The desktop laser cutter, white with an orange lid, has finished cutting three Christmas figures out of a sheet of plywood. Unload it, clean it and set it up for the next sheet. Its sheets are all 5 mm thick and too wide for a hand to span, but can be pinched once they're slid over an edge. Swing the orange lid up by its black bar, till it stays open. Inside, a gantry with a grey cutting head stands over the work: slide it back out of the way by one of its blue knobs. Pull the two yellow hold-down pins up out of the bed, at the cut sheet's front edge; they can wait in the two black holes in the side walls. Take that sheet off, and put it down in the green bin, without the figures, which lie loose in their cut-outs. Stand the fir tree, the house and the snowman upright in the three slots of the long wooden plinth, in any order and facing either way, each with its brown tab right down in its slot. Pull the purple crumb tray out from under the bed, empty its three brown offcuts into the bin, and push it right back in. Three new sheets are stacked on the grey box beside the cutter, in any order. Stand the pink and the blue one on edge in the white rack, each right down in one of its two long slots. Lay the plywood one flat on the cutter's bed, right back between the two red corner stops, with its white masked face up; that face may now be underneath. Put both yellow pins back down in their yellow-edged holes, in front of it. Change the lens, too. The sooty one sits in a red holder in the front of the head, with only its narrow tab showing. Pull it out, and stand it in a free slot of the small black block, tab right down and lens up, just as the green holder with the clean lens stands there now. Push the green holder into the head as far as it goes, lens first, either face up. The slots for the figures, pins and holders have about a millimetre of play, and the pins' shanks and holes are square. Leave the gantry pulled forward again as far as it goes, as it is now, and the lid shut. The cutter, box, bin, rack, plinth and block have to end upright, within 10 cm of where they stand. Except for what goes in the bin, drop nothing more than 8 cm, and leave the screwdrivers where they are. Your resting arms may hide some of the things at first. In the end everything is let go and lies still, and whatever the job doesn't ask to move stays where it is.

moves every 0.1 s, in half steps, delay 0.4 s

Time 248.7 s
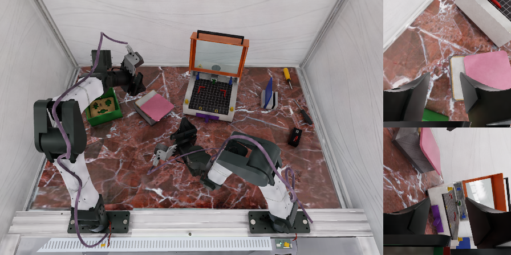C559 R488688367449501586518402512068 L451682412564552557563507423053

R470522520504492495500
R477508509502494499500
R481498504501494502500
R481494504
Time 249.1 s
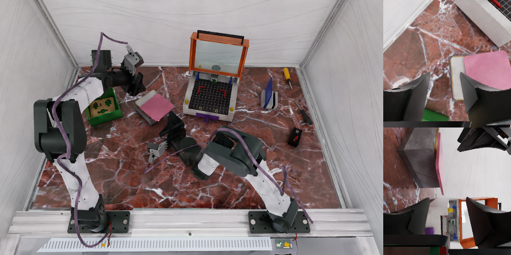C559 R480693376442500581501400501069 L451682412564552557563507423053

R484494505
R484494505
R486496504
R489502502
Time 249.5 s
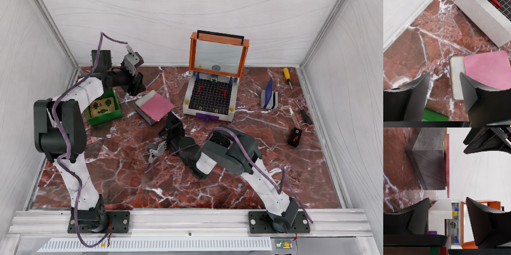C559 R479697378441501581498400501069 L451682412564552557563507423053

R496508500
R500510500
R501510502
R500506500
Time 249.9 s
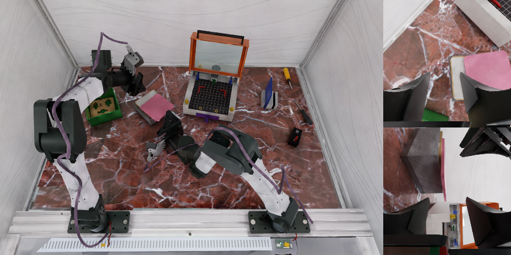C559 R477695379440499580500400499069 L451682412564552557563507423053

R500506500
hold
hold
hold
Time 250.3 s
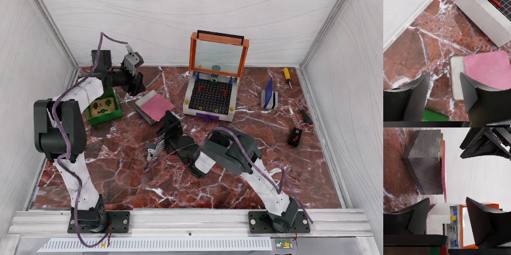C559 R476695379439499579500400499069 L451682412564552557563507423053

hold
hold
R496502509
R490504515
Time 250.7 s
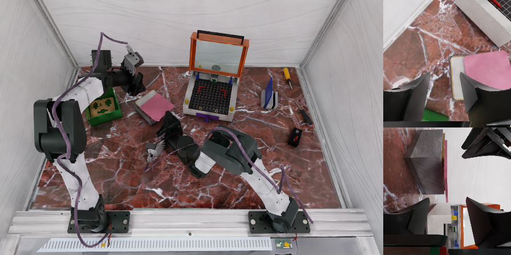C559 R476696379439500579499400500069 L451682412564552557563507423053

R486506520500500500496
R485506522
R486506524499500498494
R486504527
R486502524500500500494
R485502522
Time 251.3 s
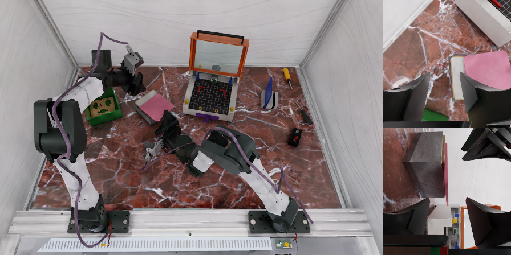C559 R474696380439500579500400500067 L451682412564552557563507423053

R493502516
R496502509
R503502505
R502500503
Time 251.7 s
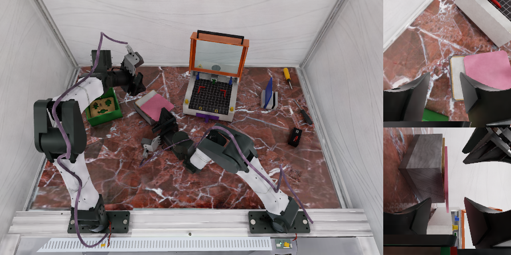C559 R471696384439499579500400499061 L451682412564552557563507423053

R502500503
R502498503
R502498503
hold
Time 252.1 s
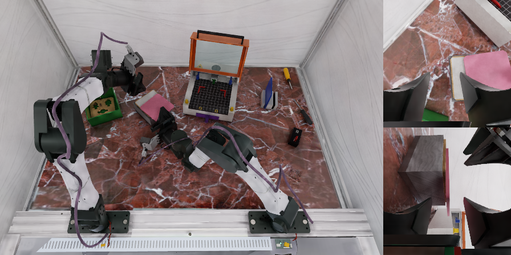C559 R471697385439500579500400500060 L451682412564552557563507423053

hold
hold
hold
R500498500500500500460 L488494488498494501500
R500498500500500500460 L480490477496488500500
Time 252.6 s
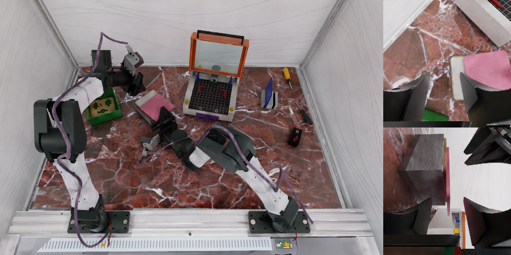C559 R471697386439500579499400500060 L451682412564552557563507423053

R500498500500500500460 L463478445491476501500
R500498500501500502479 L448456419492466502500
R500498500501500502484 L426426393494456506500
L411408380495448507500
L405414370492444507500
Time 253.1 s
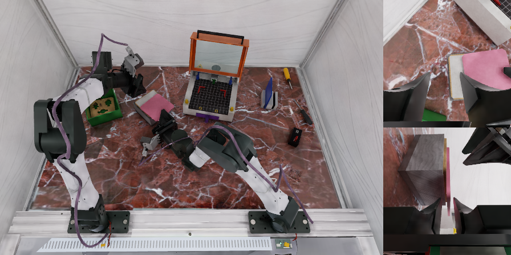C559 R471697386439500579499400500021 L451684411564553556564505423053

R500504500499500498500 L404430359485444506500
R499492498 L404444357482444506500
R499480498 L407452353480444505500
R499462498 L415458362481448504500
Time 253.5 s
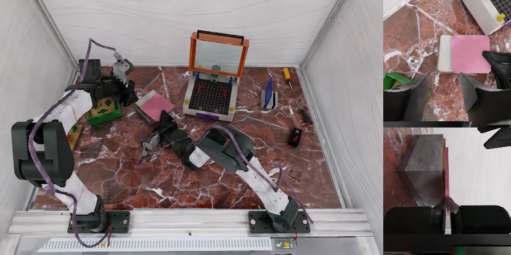C559 R471697386439500579500400499005 L444676393554556563576501435053

R501442497 L421462370483452503500
R501428497 L433472393486458504500
R501418495502500503496 L440480410488464503500
R501430495503500505496 L452484438493472504500
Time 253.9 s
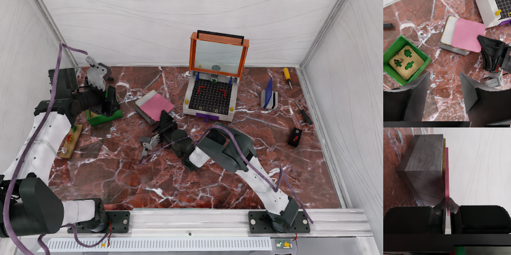C559 R471697386439500579499400500005 L432662372537558572589499454053

R503452494 L459482457496478505500
R505472493 L471482478500484507500
R505476493 L478484490501488506500
R505474493 L480482498504490507500
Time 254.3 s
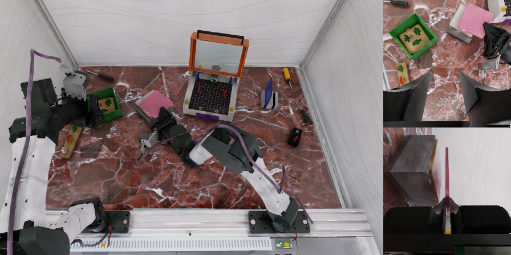C559 R470691386439502579498400501005 L423655356525560576596498471053

R503470494 L480478502507492508500
R502470496504500507496 L480478502507492508500
R502478499 L481478504507492508500
R502492499 L483480503506492506500
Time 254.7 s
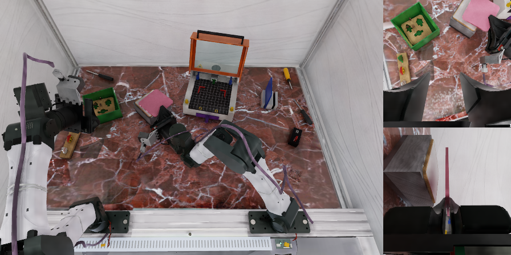C559 R470690386439503579497400501005 L421656352521563575597496475053

L488484503505494504500
L494492501
hold
hold
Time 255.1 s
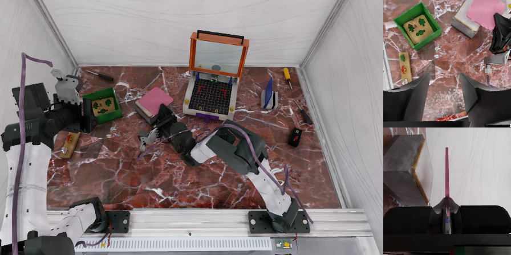C559 R471686386439501579499400500005 L420655352520563575597497477053

hold
R501504502
R501506502
R500508500
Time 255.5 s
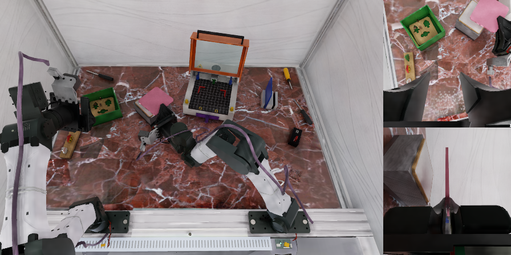C559 R471685386439500579500400500005 L418653352516562577598500480053

R500508500
R500508500
R511500491494506501496 L509502523505508501500
R518490480489510504496 L518502543508514502500
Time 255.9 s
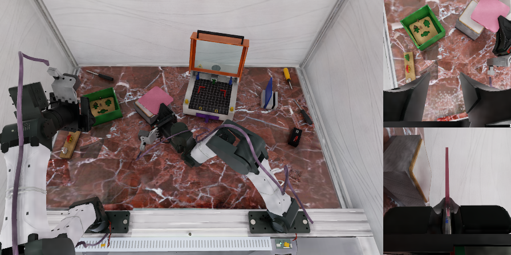C559 R471685386439499579501400499005 L418653352516562577598500480053

R539460456483516510496 L536518581511526503488
R550420436478520518496 L554534608514536504488
R569378420477524528496 L569554633513546502478
R585364415475526536496 L580568645513552502486
R616386425470530541496 L587578648513558502477
R638418435465532539496 L592572650514560501486
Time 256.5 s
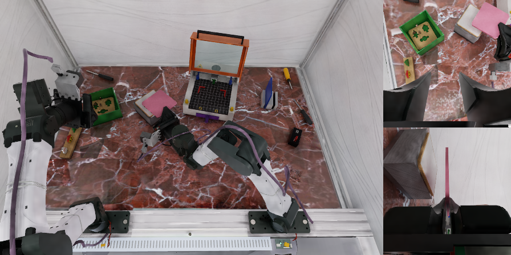C559 R474687384442503581500400504005 L420653356518560578597500477050

R660454457462532538496 L592560650518562499483
R671476472460532539496 L593550652520562498492
R677496489460530539496 L587544637520558495493
R680512503460528539496 L582544624518554494500
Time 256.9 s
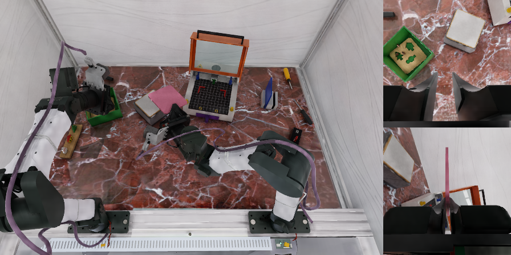C559 R485663370449499586520403511005 L430667375534563570591498458025

R676528511462524538496 L567540595516544495496
R666540514462518538496 L558538575514536496500
R655546518463514540496 L546538538512526497500
R648546522463510543496 L536538518510518497500
